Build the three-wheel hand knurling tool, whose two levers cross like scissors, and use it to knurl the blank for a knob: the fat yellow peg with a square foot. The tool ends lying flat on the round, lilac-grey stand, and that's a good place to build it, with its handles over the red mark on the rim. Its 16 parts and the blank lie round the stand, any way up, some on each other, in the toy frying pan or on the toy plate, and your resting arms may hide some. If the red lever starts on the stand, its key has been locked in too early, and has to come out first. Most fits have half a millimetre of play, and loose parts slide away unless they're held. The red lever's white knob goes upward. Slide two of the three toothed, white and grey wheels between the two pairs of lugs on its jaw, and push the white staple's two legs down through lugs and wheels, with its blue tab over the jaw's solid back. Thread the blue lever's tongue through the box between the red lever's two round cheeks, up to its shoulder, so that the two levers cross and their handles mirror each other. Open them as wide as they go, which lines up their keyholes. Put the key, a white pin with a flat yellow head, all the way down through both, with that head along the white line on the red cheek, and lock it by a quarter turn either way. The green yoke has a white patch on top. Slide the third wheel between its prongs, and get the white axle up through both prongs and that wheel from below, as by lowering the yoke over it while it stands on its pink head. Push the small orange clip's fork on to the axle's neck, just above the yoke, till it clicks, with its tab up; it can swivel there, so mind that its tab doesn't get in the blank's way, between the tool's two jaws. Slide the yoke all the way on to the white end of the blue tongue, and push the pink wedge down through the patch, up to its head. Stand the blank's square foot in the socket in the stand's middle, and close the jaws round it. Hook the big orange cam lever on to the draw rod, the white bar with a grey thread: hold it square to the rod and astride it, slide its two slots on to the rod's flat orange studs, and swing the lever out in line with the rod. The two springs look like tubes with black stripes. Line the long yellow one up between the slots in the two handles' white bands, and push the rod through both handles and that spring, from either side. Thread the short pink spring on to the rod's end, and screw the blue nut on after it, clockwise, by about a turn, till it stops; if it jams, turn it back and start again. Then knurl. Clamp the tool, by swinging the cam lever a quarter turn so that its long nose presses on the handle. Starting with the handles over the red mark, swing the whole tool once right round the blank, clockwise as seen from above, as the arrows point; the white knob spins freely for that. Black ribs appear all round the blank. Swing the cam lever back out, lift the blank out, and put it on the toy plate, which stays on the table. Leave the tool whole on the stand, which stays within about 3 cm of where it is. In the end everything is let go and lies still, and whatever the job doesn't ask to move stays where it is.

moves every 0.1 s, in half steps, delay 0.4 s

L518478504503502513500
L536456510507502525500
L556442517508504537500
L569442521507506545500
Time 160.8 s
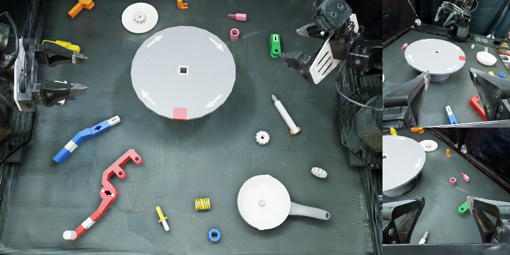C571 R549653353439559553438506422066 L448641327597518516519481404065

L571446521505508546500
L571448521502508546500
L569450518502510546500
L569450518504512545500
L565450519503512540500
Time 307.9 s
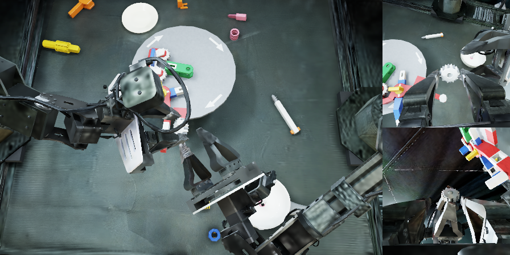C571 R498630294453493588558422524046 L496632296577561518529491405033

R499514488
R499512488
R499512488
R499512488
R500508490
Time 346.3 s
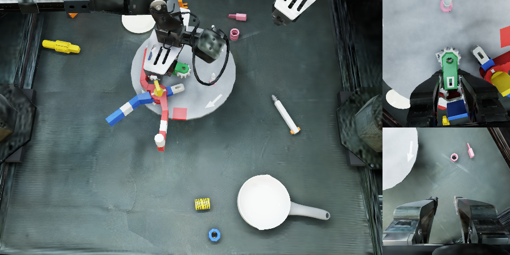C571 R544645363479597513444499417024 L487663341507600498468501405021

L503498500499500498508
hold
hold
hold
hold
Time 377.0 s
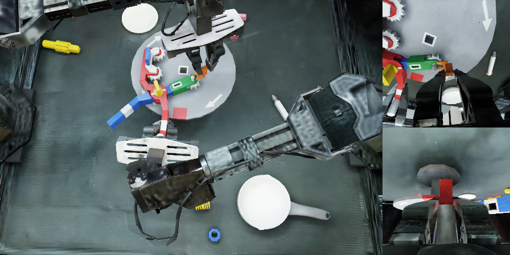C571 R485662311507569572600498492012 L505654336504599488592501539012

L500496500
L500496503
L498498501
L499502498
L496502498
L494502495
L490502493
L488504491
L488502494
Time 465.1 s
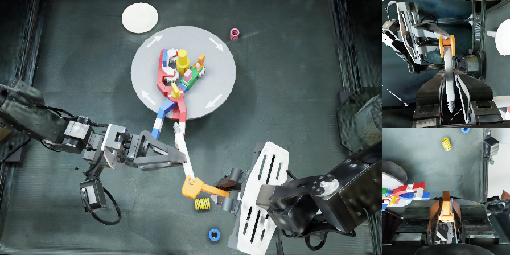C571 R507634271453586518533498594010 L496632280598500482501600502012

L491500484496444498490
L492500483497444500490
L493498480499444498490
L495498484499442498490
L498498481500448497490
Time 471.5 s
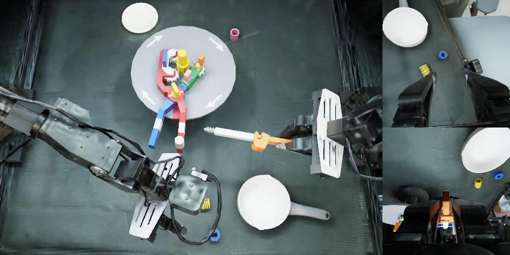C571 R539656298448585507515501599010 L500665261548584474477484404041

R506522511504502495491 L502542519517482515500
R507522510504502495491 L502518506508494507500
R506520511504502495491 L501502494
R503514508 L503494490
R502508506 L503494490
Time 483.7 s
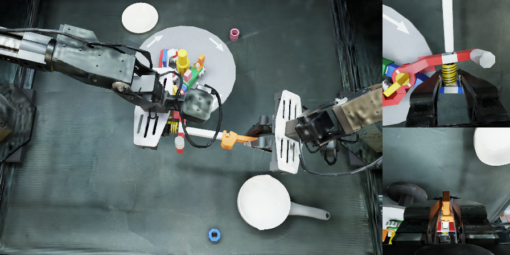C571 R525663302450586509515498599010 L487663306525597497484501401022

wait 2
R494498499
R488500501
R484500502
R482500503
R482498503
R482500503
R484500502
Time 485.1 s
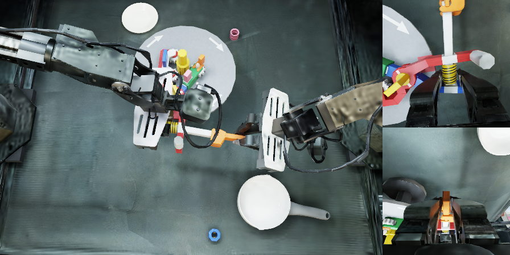C571 R520663302450586509515499599010 L487662306525597497483501401022

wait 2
R494500502
R487500503
R482500503
R482500503
R484498502
R484500502
R485500504
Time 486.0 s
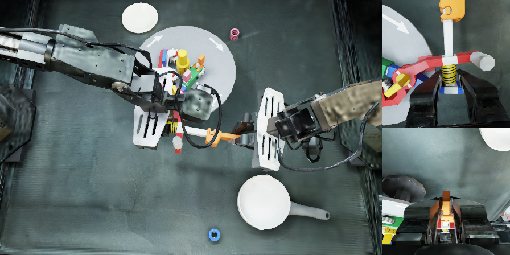C571 R517663303450586509515499599010 L487662306525597497483501401022

R482500503
R484500502
R482500503
R488498501
R494498499
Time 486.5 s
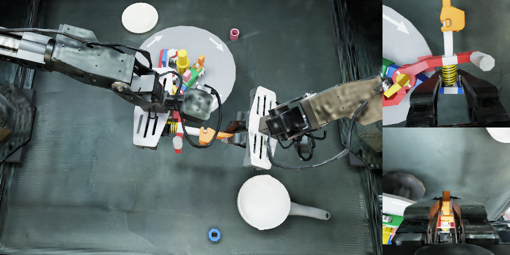C571 R513663304450586509515499599010 L487662306525597497483501401022

R497498500
hold
hold
R494500502
R490500503500496500491
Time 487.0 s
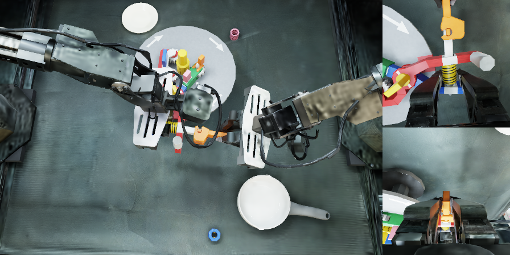C571 R511663304450586509515499599010 L487662306525597497483501401022

R485498504
R484498505500494500491
R481498505
R482498506498496501491
R484500505498496501491
R482498503498494501491
R488500501
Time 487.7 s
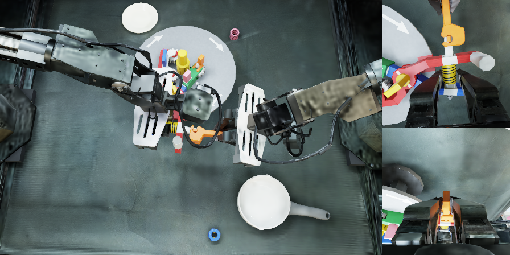C571 R508663305450586508512498599010 L487662306525597497483501401022

R496498501
hold
hold
hold
L502500499500500500514
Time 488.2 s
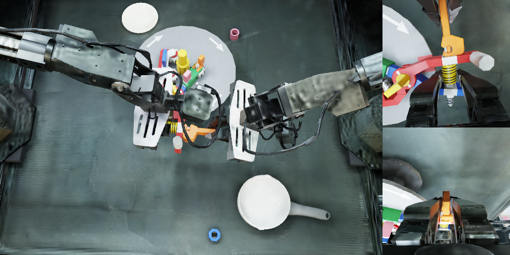C571 R506663305450586505508499600010 L487662306525597497483501401022

L502498499500498500511
L500500500500498500509
hold
hold
hold
L493474500
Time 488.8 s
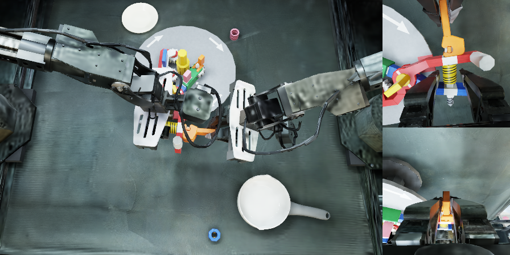C571 R506663305450586505508499600010 L487662306525597497484501401032

L486448501
L484426509495504496500
L484416515490508493500
L470426556476510485513
L455438595467510480513
L447458621465502477508
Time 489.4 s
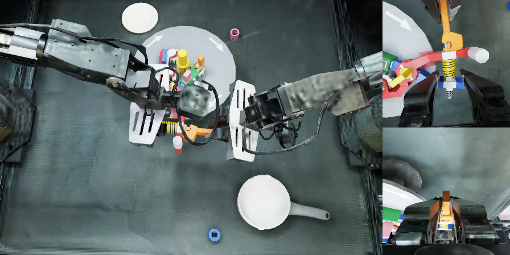C571 R506663305450586505508499600010 L485656305525597496483500401032

L445478623465498474500
L449492617468492469500
L455502615470488465500
L465510622476484458500
L471518630478480454500
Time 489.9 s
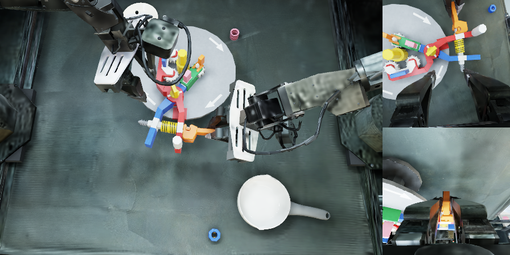C571 R506663305450586505508499600010 L476642324540588475473485405046

L485530635481476452500
L496546636482476451500
L520562628489480453500
L536572623492482456500
L559584603496488462500
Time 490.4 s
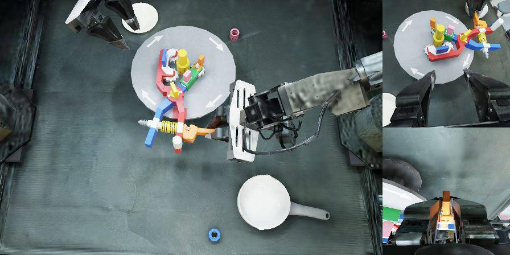C571 R506663305450586505508499600010 L468642352569565468474482405046

L576586590501492469500
L592586571503498475500
L600588555506502478500
L600578529507506482500
L596572517505508486500
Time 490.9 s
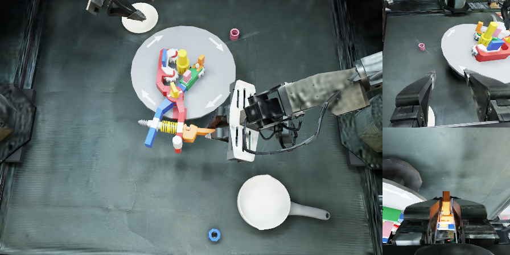C571 R506663305449586505508499600010 L477657378589539475478490403046

L579556508503508488500
L565546506504508489500
L550532502504506492500
L540524500502506493500
L523512497501504494500
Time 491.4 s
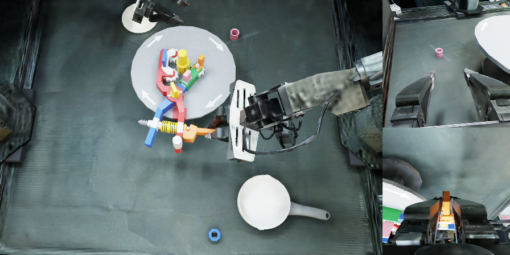C571 R506663305449586505508499600010 L497674386592530474473498404046

L512504499
L504498499
L503498498
L503498498
L503498498
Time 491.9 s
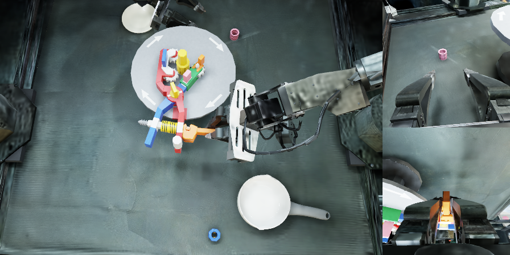C571 R506663305449586505508499600010 L504679387592529472470501405046

hold
hold
hold
hold
hold
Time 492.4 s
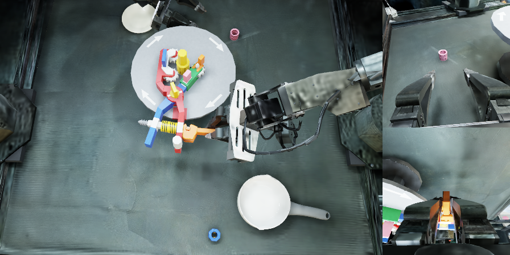C571 R506663305449586505508499600010 L505679387592527471470501405046

L524510499
L549518495
L566526490
L569528488
L546518495
L538514494
L535512496
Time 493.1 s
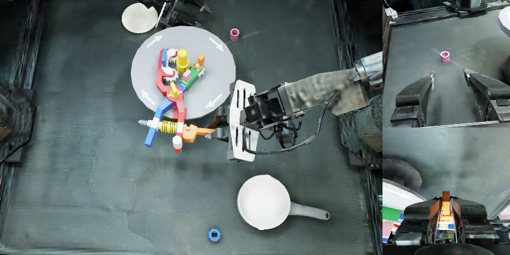C571 R506663305449586505508499600010 L511681386592527471469502405046

L532512496
L530510493
L527508492
L522506496
L518502497
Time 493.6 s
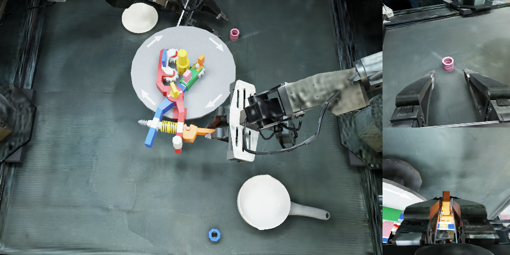C571 R506663305449586505508499600010 L521686384592527471469502405046

L514504499
L515504496
L515504496
L516500498
L512498499
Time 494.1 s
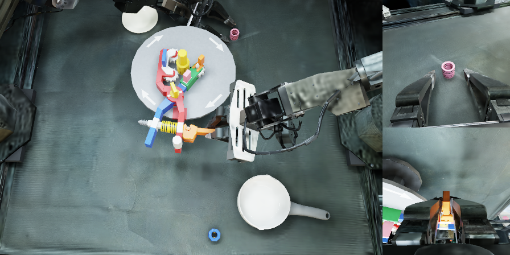C571 R506663305449586505508499600010 L525688382592527471469502405046

L507498502
L502496503
L501498504
L501496504
L501496502
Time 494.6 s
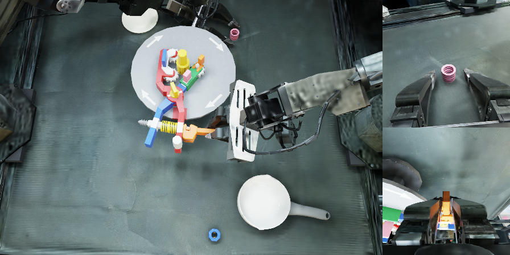C571 R506663305449586505508499600010 L528689382592527471469502405046

L500496503
L500496503
hold
hold
hold
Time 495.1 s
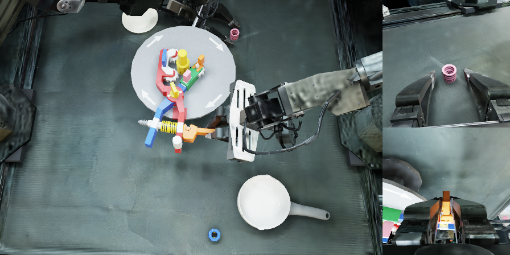C571 R506663305449586505508499600010 L528689382592527471469502405046

L502496499
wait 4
L502494499
hold
hold
L500498500500500500460
L500500500500500500460
L500498500500500500468
L500500500500500500478
L500500500500500500478
L500498500500500500478
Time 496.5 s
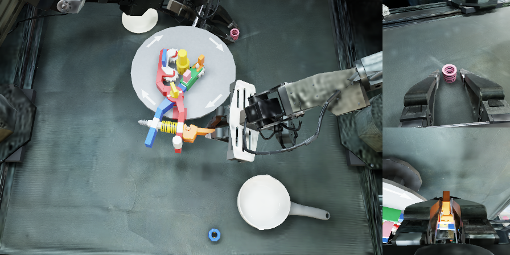C571 R506663305449586505508499600010 L528689382592527471470501405027

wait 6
L485484507
L467474510
L440468521
L422472532
L406474535
L398476525
L398472515497498502490
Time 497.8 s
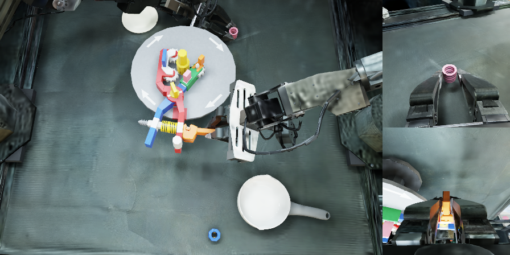C571 R506663305449586505508499600010 L525684381591527470468501405022

L397470511492496503490
L392450497474488515490
L386438486455480524490
L391432473442474532490
L397440461435472537490
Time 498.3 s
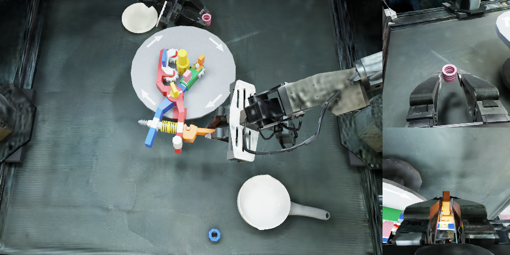C571 R506663305449586505508499600010 L505676386592527471470500405022

L406452453434472538490
L415462449435472540490
L424470447435470540490
L429474446436468541490
L433482443436466541490
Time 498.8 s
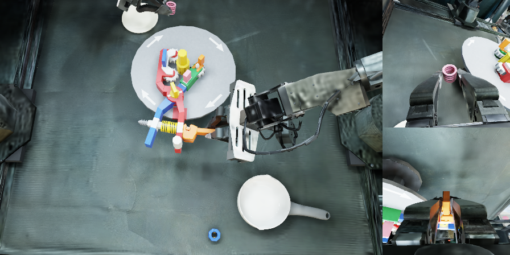C571 R506663305449586505508499600010 L483659380589536474494453412022

L438486442437464543490
L442490441440460543490
L447494437442460542490
L453498435443458541490
L456500433444458543490
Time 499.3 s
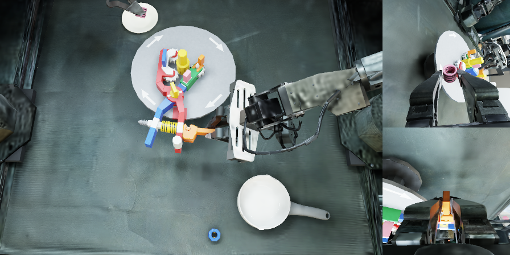C571 R506663305449586505508499600010 L469648367583550474533420450022

L461504432447456543490
L463508432449456542490
L469512433452456539490
L470514435455456540490
L476520435456454538490
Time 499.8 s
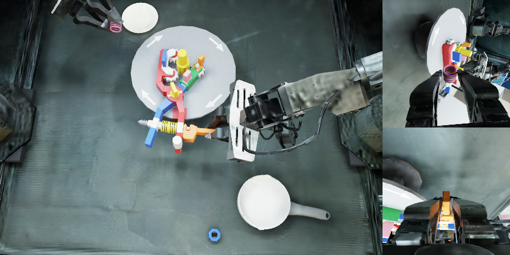C571 R506663305449586505508499600010 L459642353574563477566425506022

L480522435459454539490
L486528435459456539490
L490532434460458540490
L497542437463458541490
L503546435466458544490
